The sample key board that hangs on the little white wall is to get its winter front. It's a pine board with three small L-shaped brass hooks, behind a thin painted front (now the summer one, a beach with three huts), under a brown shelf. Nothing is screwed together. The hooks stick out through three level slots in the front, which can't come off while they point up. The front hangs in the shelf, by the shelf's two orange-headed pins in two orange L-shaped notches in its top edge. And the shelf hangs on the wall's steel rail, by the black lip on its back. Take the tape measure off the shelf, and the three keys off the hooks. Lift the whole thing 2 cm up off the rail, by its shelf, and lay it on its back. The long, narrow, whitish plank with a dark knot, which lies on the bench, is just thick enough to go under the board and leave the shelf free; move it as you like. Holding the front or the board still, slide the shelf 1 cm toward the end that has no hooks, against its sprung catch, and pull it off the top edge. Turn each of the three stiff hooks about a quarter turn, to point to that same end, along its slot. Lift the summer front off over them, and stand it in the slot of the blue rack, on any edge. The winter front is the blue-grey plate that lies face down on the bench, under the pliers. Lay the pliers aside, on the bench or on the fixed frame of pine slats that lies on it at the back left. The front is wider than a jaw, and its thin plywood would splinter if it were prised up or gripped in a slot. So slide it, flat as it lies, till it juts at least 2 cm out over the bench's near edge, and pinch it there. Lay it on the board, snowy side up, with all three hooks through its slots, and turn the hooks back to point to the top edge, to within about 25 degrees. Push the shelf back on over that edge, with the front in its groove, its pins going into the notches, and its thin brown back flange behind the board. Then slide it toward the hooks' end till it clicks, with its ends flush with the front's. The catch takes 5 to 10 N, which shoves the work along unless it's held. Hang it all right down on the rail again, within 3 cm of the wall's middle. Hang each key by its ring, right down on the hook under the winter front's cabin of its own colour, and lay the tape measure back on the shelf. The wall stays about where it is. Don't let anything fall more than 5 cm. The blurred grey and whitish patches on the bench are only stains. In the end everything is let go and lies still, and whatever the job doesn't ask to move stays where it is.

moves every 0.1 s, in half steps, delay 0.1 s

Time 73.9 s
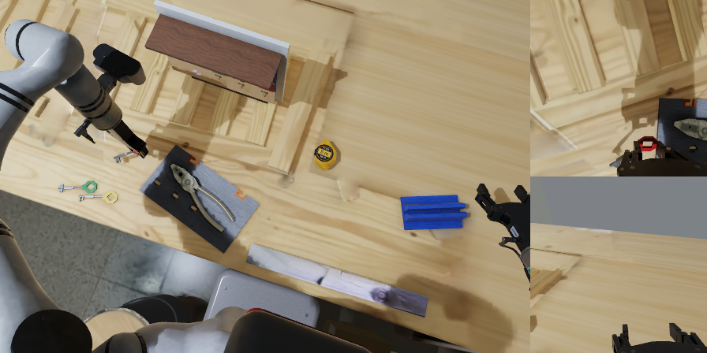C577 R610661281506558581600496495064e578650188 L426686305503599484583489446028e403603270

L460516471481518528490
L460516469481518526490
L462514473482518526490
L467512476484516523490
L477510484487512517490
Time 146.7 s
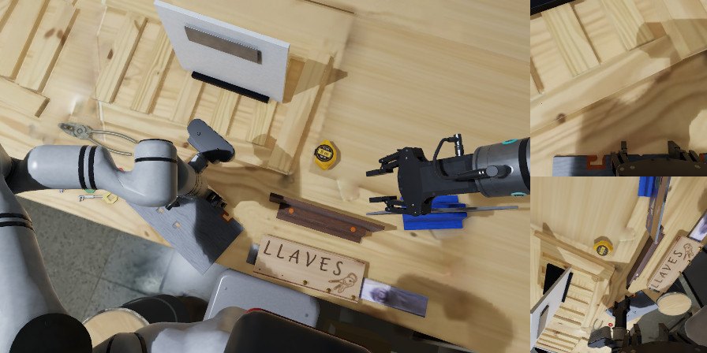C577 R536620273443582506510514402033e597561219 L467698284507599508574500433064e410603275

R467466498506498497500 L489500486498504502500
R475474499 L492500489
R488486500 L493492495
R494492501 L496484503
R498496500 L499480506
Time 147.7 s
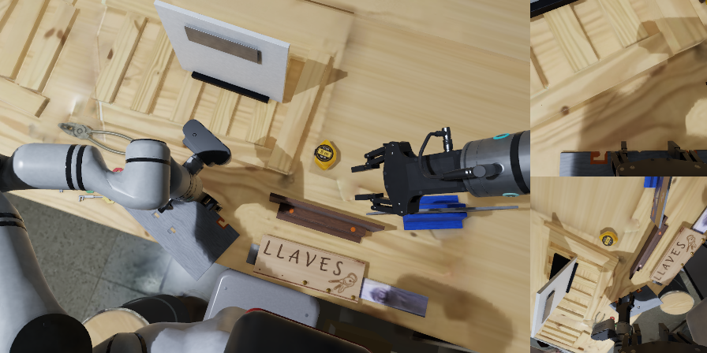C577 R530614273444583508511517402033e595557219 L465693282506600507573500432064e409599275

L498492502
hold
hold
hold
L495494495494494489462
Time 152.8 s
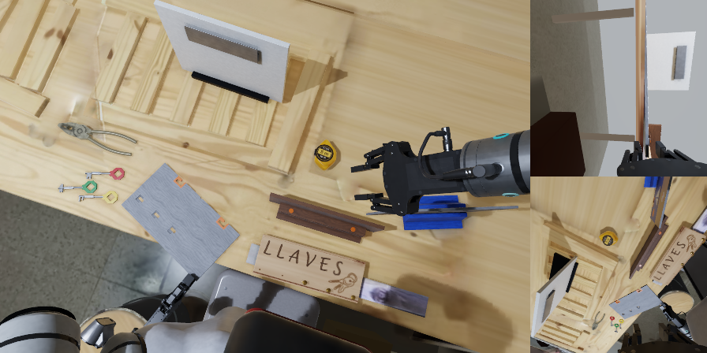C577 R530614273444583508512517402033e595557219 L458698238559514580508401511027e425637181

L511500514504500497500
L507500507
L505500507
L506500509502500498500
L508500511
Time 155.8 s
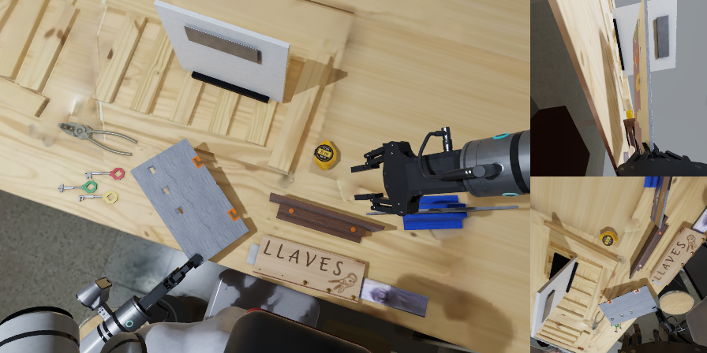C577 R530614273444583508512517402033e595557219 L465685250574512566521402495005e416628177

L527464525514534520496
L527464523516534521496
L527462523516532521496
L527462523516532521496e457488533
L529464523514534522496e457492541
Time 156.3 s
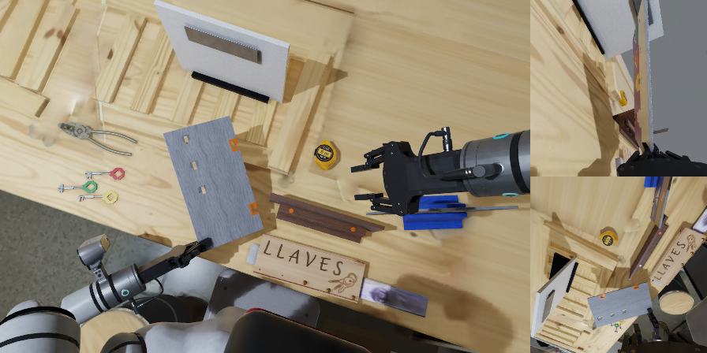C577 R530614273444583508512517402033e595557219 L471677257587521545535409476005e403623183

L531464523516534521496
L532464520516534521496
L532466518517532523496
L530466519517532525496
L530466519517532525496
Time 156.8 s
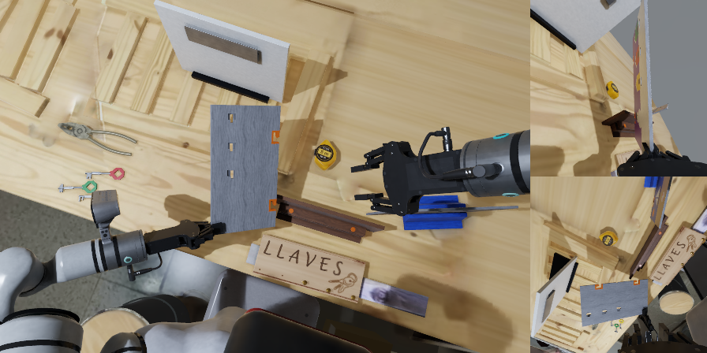C577 R530614273444583508512517402033e595557219 L479669264590535525543421456005e391619198

L532468518517532525496
L534468516517532525496
L532468516519532525496e477466612
L531468514519532527496e489462614
L533468512521530526496
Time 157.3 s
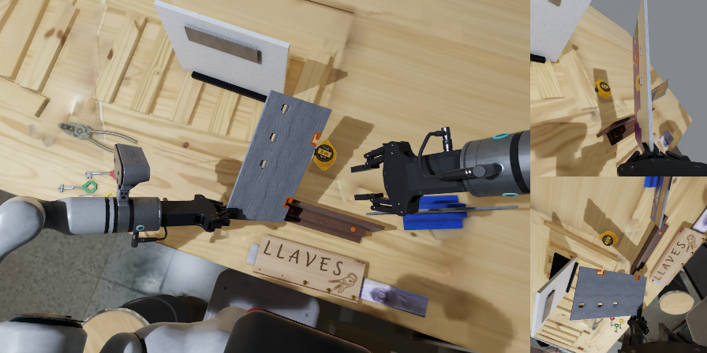C577 R530614273444583508512517402033e595557219 L486661270585552508545437436005e383610224

L532466510522530528496
L530468510522528528496
L528468509524530528496
L528466507522528528496
L530464507524526528496
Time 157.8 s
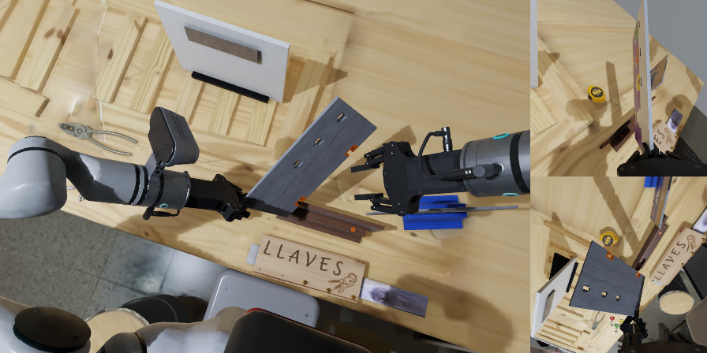C577 R530614273444583508512517402033e595557219 L494653273571571500541459418005e388595252

L530464507526524528496
L527462505526524530496
L527460505526524530496
L529458501526524528496e597446561
L529458494525522526496e603450548
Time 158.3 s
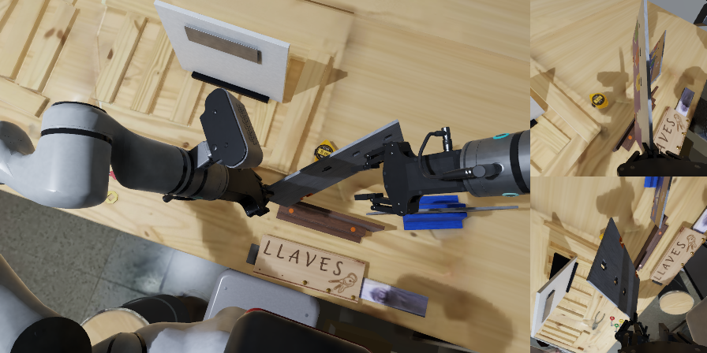C577 R530614273444583508512517402033e595557219 L501643275551586504532486406005e407578272

L529460492526522528496
L528460495526522528496
L527460491526520528496
L524460489526518528496
L515476491516514517496
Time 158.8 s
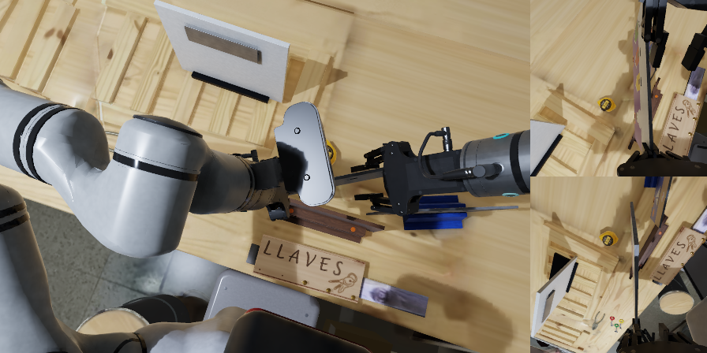C577 R530614273444583508512517402033e595557219 L508633274531594517517512402005e432566279

L505492495505506505496
L494502501
L494502501
L494502501
L496502501
hold
L496500501
L496500501
L496500501
L496502501
L496502501
L496500501
L496500501
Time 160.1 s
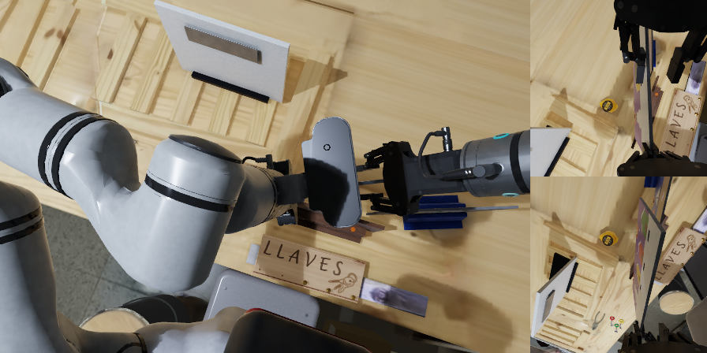C577 R530614273444583508512517402033e595557219 L509631273527594520512517402005e440562278

L496500501
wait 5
R488520500
R478538502
R478544502
R480536504
R486526501
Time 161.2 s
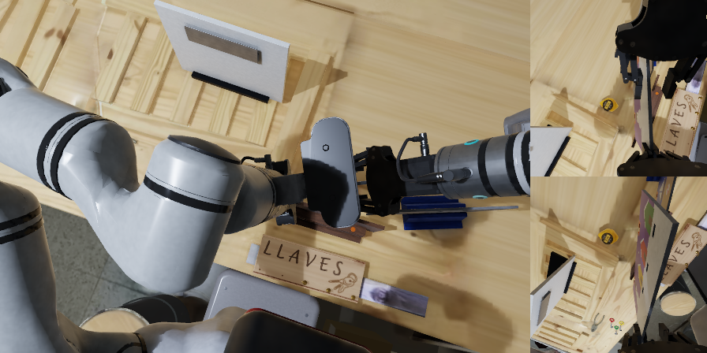C577 R526620274444583508512517402033e595559220 L509631273527594520512517402005e440562278

R488522500
R490520502498498500500
R490518500
R496512501
R496510501
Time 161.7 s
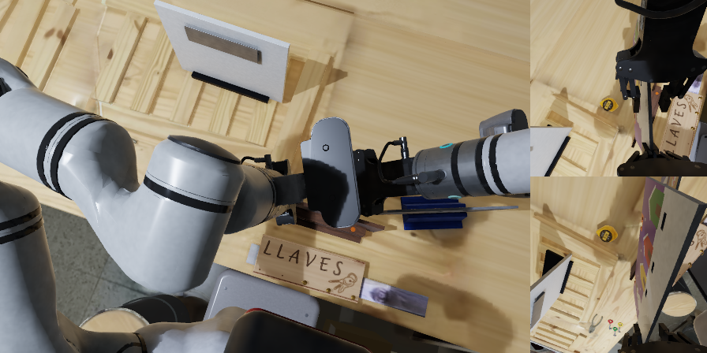C577 R523625274444582507513517402033e594560222 L509631273527594520512517402005e440562278

R494512501
R492514500
R494514499
R496510501
R500506500500502500467
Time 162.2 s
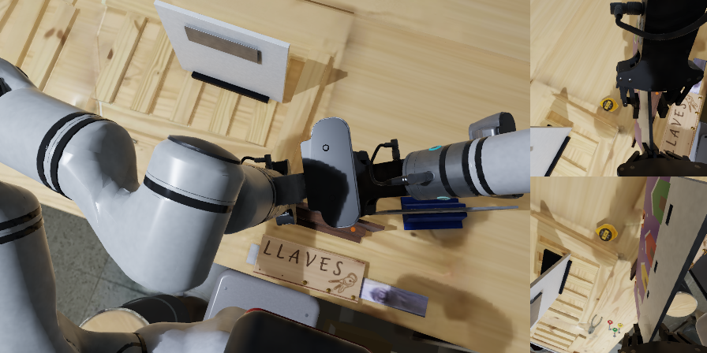C577 R522627274444582507513517402033e594561223 L509631273527594520512517402005e440562278

R500502500500502500467
R502502500500500500479
R502500500500500500495
R502500500500500500495
R502500500500500498495
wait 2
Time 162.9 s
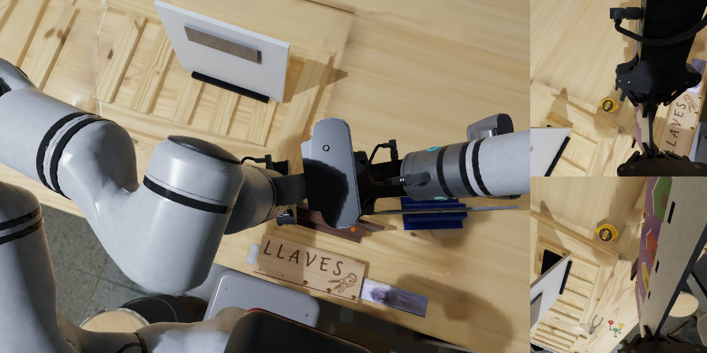C577 R521627274444582507512517402005e594561223 L509631273527594520512517402005e440562278

hold
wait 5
L498502500500500500522
L498502500500500500522
L500500502500500500517
R496498503 L504498499
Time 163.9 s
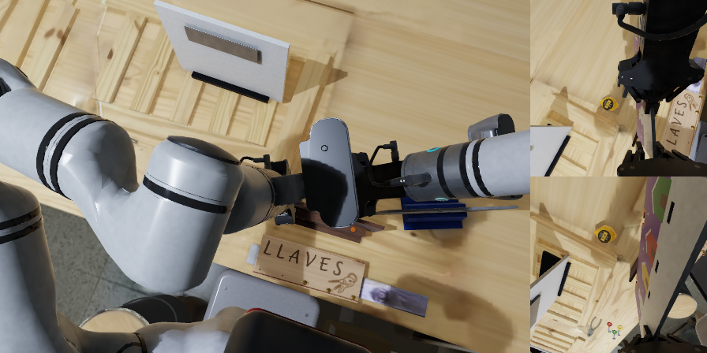C577 R522628274445583506513516402005e594561223 L509632273527594520512517402023e439562278

L506498499
L506498499
L506498499
L489478496
L473458495500498498500
L467468496496484499491
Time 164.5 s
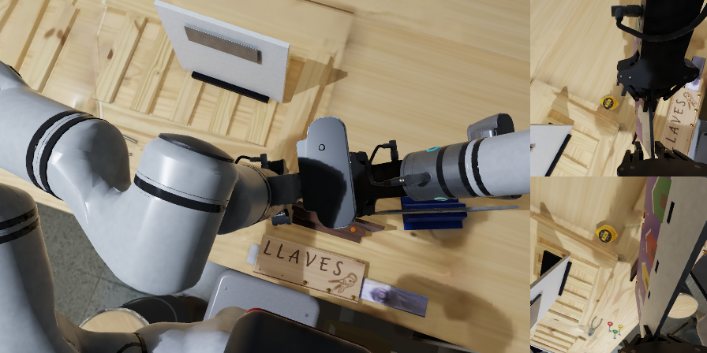C577 R522628274445583507513517402005e595561223 L507629273526594520512517402025e438561278

L467488496492474500491
R505524483507490507495 L473502495492470500494
R508548466516482511495 L477510496492470500500
R514548469512488508495 L487510494494478499500e501506504
R505542471516486511495 L487512494494476499500e503508506
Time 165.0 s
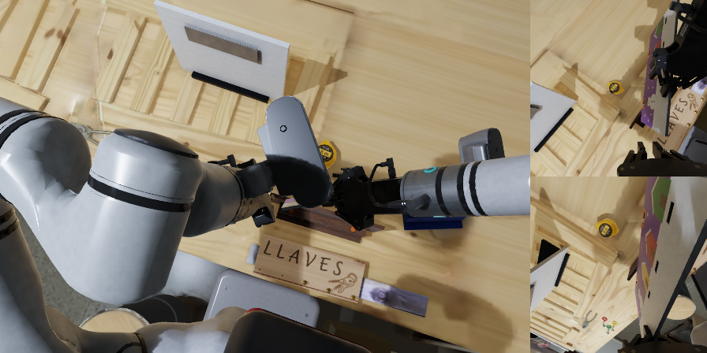C577 R522633269440580507520524405005e600565219 L499628272521596520534511407017e434558275

R497548464523480514495 L484516493492470500500
R502540469512488510495 L489510496494478499500
R494534471514490510495 L491512496494478499500
R480538461525484514495 L489516494490468500500
R490532467514490510495 L493510495494480499500
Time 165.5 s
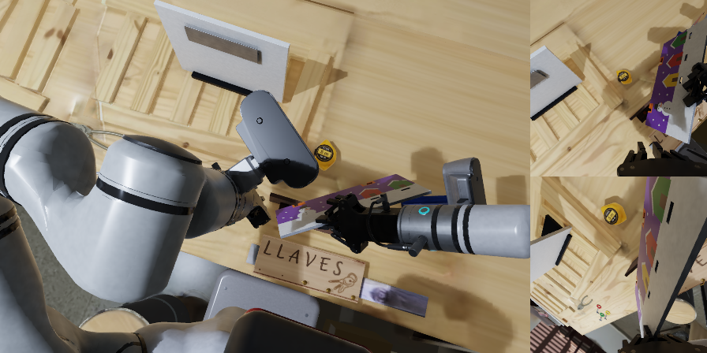C577 R520643261430571511531543415005e608573211 L494631272516597518557506418017e433559276

R489526472516494511495 L497510494494478499500
R476528460528486517495 L493518493491466498500
R474536440526488519495 L491522494489464498500
R476530448528494519495 L491522494490464500500e502516510
R483528442530498519495 L493520493490462500500e504516509
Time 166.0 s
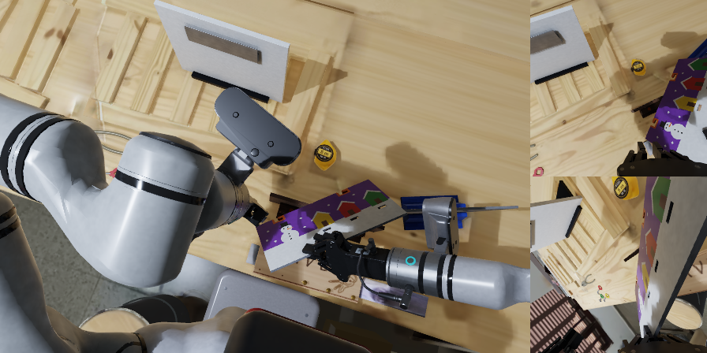C577 R515651250420558517532565431005e613587197 L491636271511598515578501437017e433559276

R489528441530504521495e502598373 L495522493489464498500
R501532439530512519495e478598341 L495522495489464498500
R507532440530516517495 L493522493490464500500
R515536442525522514495 L497522493490462500500
R521538447523526512495 L497522493489462498500
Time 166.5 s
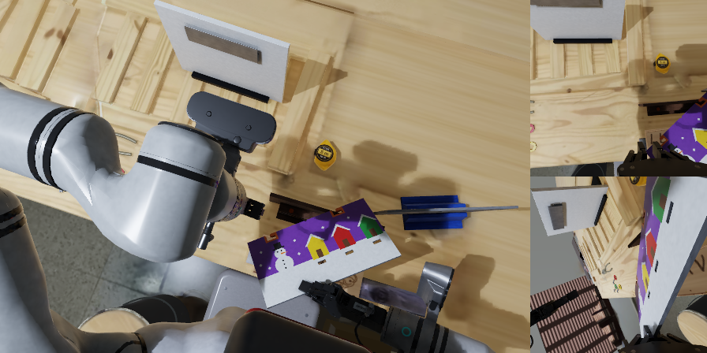C577 R515658235415538536520587455005e608607164 L488641270505599510595498468017e434562278

R527540458522530510495 L499522494489464498500
R527536470522532510495 L499522494490462500500e500522512
R521536482522532508495 L503522493490462500500e502526512
R515536491524532508495 L503522495489464498500
R507538503526532507495 L504522497489462498500
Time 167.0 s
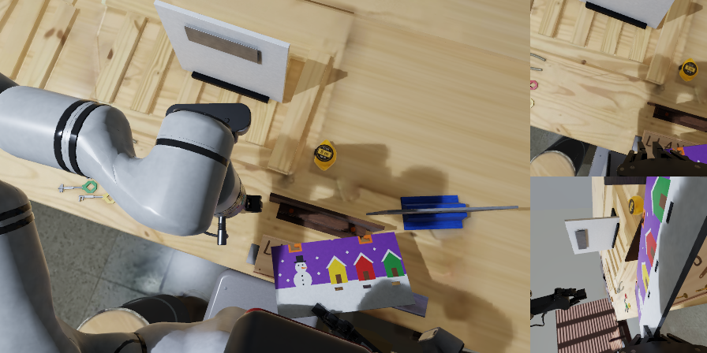C577 R521669226426523563508596474005e580617135 L486647269503600503600497503017e434566279

R500540508524532508495 L506522497492462500500
R492536514523532506495 L507522497492462500500
R487536517523532506495 L509522496489462498500
R477530519522528506495e409556536 L508522499489462498500e498526509
R470524522517524505495e424550541 L509522496490462500500e500526510
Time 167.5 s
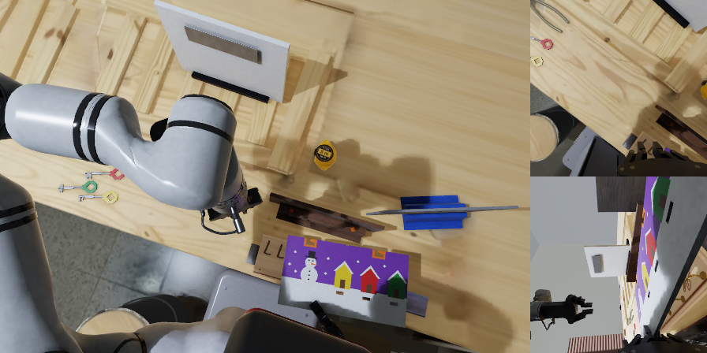C577 R521681228446506584502600494005e555629135 L487653268503600495592499539017e433568280

R453514523513514504495 L509522496490462500500
R441508521507506505495 L510522498492464500500
R440502517 L510520498492466500500
R447502512 L512516498494472499500
R459502510 L510512498494476499500
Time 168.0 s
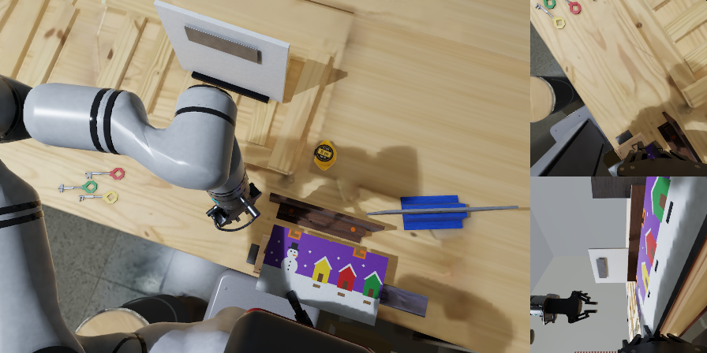C577 R510685232454499589500600501005e543636142 L488658268504599489574505567017e432573282

R475502507 L508508500496488499500
R488498502e512500498 L508512499494480499500
R494498499e517498495 L512518498492466500500
L510512498496478499500e495520505
L510510498496482499500e495522505
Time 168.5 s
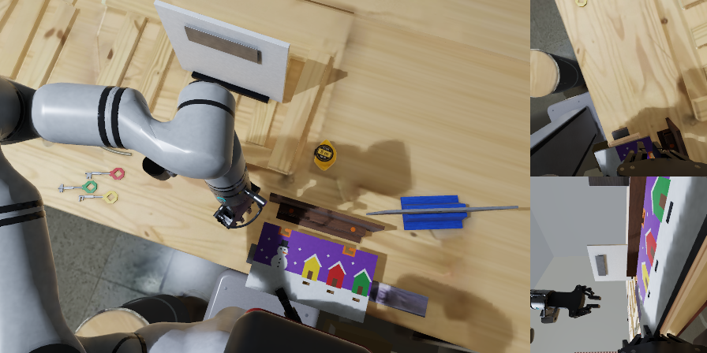C577 R505686233455499589500600501005e542637142 L489661268506599485559509581017e432575282

L508512499494476499500
L508514500494476499500
L510512500494478499500
Re517498495 L510512500494478499500
Re519498494 L510512500494476499500
